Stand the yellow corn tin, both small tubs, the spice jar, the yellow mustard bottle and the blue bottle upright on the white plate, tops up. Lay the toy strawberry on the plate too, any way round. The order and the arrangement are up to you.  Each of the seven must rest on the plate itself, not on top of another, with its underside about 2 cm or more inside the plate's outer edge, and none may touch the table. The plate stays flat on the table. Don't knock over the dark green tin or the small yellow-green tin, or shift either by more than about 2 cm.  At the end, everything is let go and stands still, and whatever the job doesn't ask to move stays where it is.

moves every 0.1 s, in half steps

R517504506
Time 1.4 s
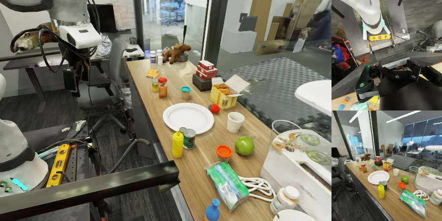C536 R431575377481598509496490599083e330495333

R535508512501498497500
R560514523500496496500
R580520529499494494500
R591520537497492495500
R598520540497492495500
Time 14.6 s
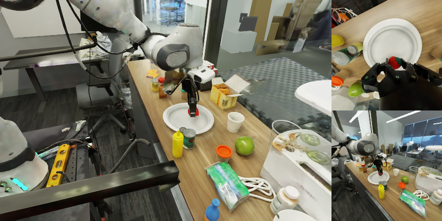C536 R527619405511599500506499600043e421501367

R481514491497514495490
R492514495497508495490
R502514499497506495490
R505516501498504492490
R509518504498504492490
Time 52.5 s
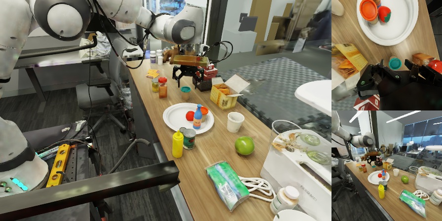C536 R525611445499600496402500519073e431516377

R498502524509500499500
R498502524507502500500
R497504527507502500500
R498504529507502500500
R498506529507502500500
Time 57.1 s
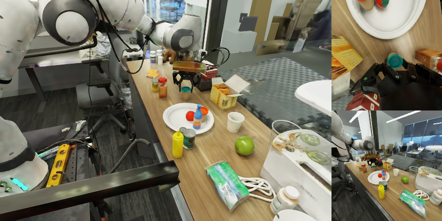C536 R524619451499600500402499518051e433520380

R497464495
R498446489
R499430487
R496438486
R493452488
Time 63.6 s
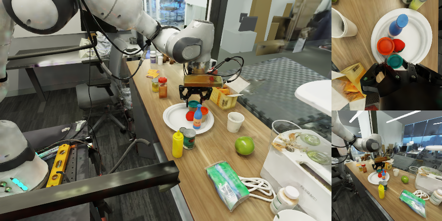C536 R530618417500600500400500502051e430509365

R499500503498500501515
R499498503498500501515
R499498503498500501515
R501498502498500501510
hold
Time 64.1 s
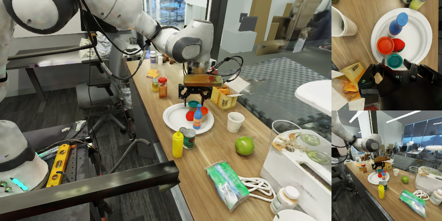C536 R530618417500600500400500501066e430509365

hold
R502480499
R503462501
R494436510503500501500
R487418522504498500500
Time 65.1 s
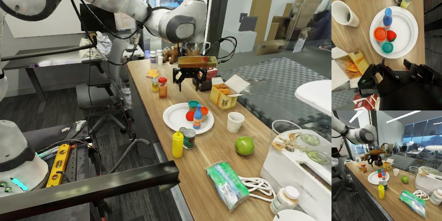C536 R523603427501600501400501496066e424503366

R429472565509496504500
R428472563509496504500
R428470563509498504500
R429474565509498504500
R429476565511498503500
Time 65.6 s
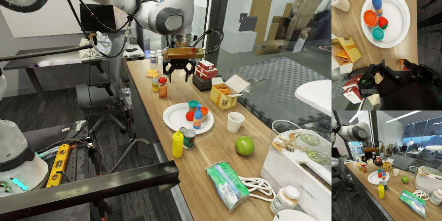C536 R513599438500600503400500493066e419500367

R430482567511496503500
R430486567510496501500
R432494570510496501500
R436502573510498501500
R440514575512498500500
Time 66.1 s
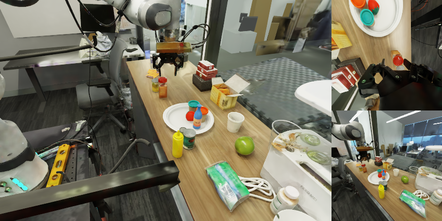C536 R500597451498600506401499488066e415498370

R444522575512498500500
R448532573512496500500
R453538570512498500500
R467532554512498500500
R474534550513500502500
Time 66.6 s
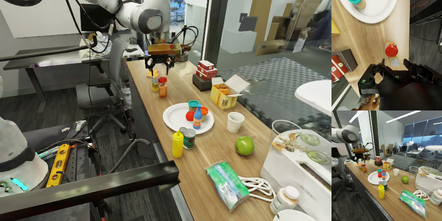C536 R490601461498600508401500485066e413498372

R481532546511500503500
R482532545510500501500
R482530545510500501500
R487522538510502501500
R490520534510502501500
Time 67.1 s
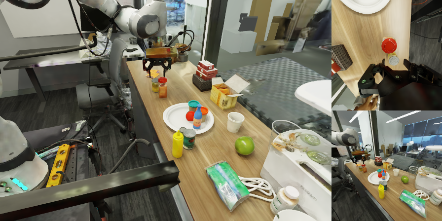C536 R487606465498600510401499483066e414499374

R492516530507502500500
R492516530507502500500
R490518531507502500500
R491518533507502500500
R492518530507502500500
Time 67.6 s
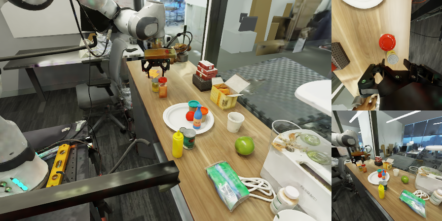C536 R485608468497599510401499483066e415500375

R496514525507502500500
R501510521507502500500
R502508520506502499500
R504506519506502499500
R504506519506502499500
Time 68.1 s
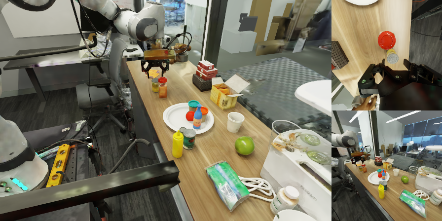C536 R485609469497599511401499483066e415500376

R502506515506502499500
R501504509
R500502504
hold
R501498497
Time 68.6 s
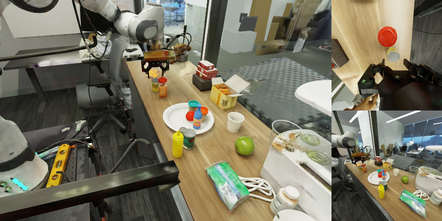C536 R485609471498599513401500484066e416501376

R500498496
hold
hold
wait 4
R500504493
R500510488
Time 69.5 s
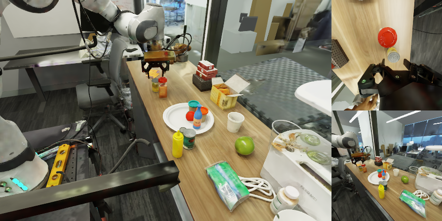C536 R485610471498599513401500484066e416501376

R502518487
R501524490
R502526492
R502530496
R503528498
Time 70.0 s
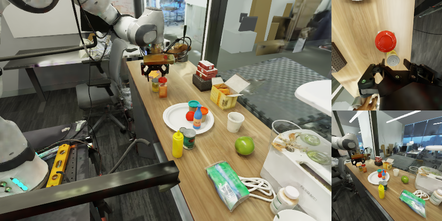C536 R484613469498599514401500485066e416501375

R507528500
R507522500
R510516501
R510512501
R512510500
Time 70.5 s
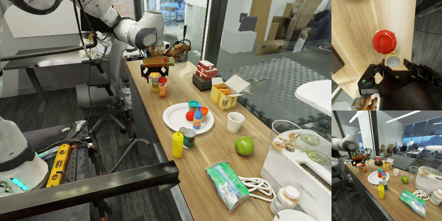C536 R484616469497599514401499485066e417502376

R511508498499498498492
R511508498499498498492
R509508499497498499460
R507506500497498499460
R505504504500498500460
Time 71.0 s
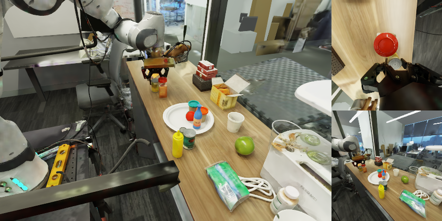C536 R485617468498599513401500485045e417502376

R504500507500498500460
R504500507500498500460
R503500505500500500460
R502488503500500500460
R501476502
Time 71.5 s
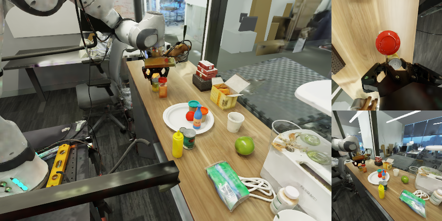C536 R485616469498599514401500484043e418502376

R497454499
R494434494
R483432487
R473434479
R470450481
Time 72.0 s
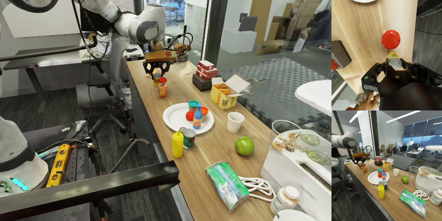C536 R487609470500599514401502484043e416501375

R470468481
R471480482499500505490
R471488482500500507490
R472490484500500507490
R472490484500500507490
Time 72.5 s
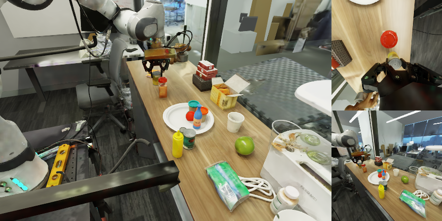C536 R486607470499599514401501484043e414499375

R476490484
R485490486
R491492489
R499496494
hold
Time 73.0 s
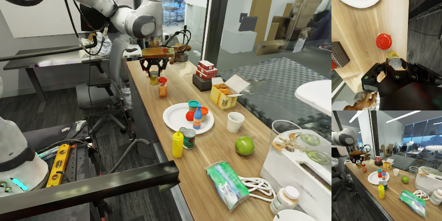C536 R483605468497599513401500484043e413498373

R501502502
R502504503
R503502505
R503502505
R503502505
R503502505
R503502505
R503502505
R503502505
R503502505
R503502505
R503502505
R505502504
R505500504
R505500504
R504500502
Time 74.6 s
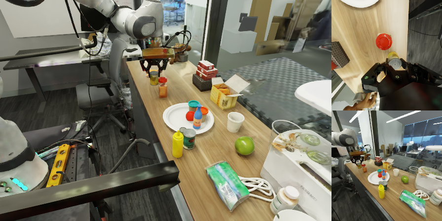C536 R483606468497599514401499484043e413498373

hold
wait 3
R487492487499510498490
R474486476499518498490
R460480452499530498490
R446476428499538498490
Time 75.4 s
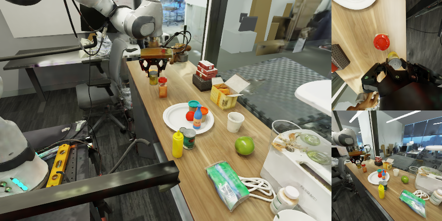C536 R482605467497599514400498490043e411497372

R449478402498544497490
R459480383498548497490
R479488373497550495490
R497494372497550495490
R514500378498550497490
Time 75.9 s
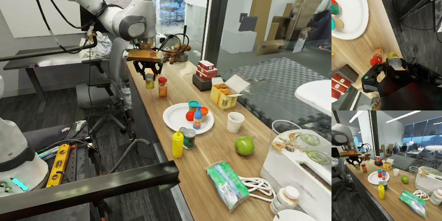C536 R479603451501599514401499516043e401490366

R525504385498550497490
R532504393499548498490
R536504400499548498490
R539504405499548498490
R540502407501550497490
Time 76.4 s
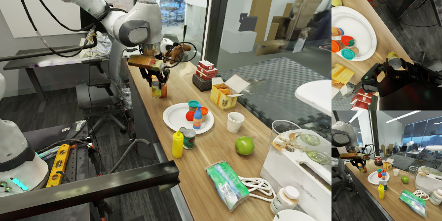C536 R487604436504599512408499539043e399488362

R541504408501550497490
R541504408498548497490
R541506408498548497490
R543506407498548497490
R546508408496548498490
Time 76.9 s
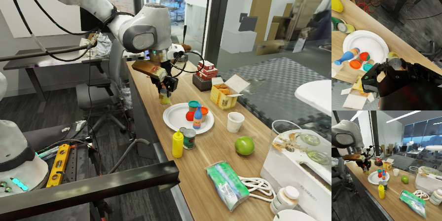C536 R499605420508599512424498565043e401488359

R546510408496548498490
R547512410496546498490
R548512416496544498490
R537510437496534498490
R532518448496528498490
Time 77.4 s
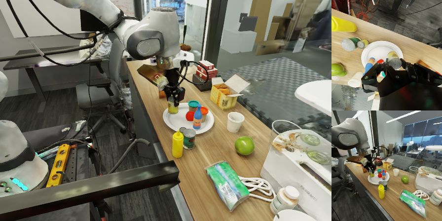C536 R506606406510599509441499581043e403489357

R528524460497522499490
R525528464497520499490
R525528467497518499490
R520526474498514497490
R514524480498510497490
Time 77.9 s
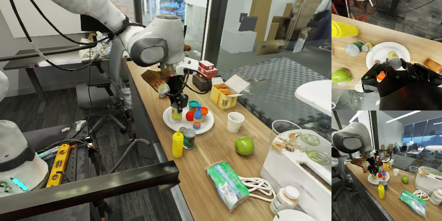C536 R510611401511599508449498586043e406490357

R508524486496508498490
R505522488496506498490
R505522488496506498490
R502522487496506498490
R502518487496506498490
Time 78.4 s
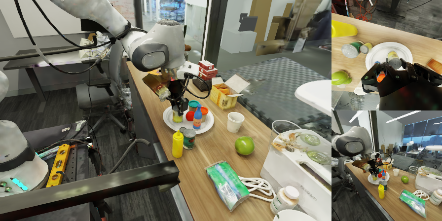C536 R511614401511599508450499586043e408491358

R502512487
R502506487
R499504487
R499502487
R499502487
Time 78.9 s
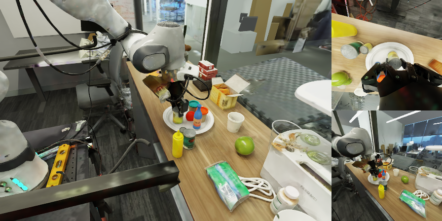C536 R512615401511599507451499587043e409492358

R498502489
R496502493
R495502496
R495502499
R495500499
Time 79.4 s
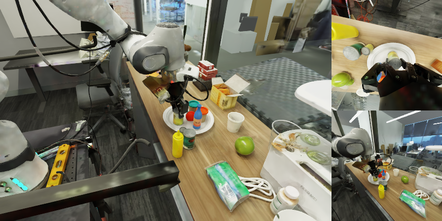C536 R512616400512599506452501588043e409492358

R496498500
R497496499
R497496499
R497496499
R497496499
R497496499
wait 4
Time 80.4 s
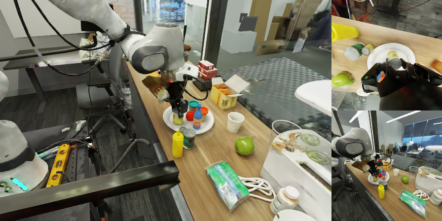C536 R511615399512599506452501588043e409491358

hold
hold
R498502501501498502517
R498502501501498502517
R500502500501498502517
R501502502501498502512
